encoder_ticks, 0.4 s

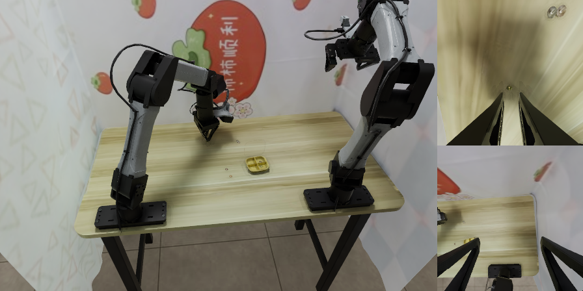R joints -13 76 97 -85 -6 -11, 268 -357 312, 46 0 -89, -1 -100 -1, 98. L joints -37 121 89 -57 0 33, 319 70 32, 1 -1 -100, -94 -34 0, 26. Camera -529 105 724, 75 -7 -66, -10 -100 0
1895,2916,3156,1086,1981,1919,98,1628,3425,3061,1396,2050,2427,26

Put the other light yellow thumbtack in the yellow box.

1895,2916,3156,1086,1981,1919,98,1629,3455,3090,1393,2048,2423,27
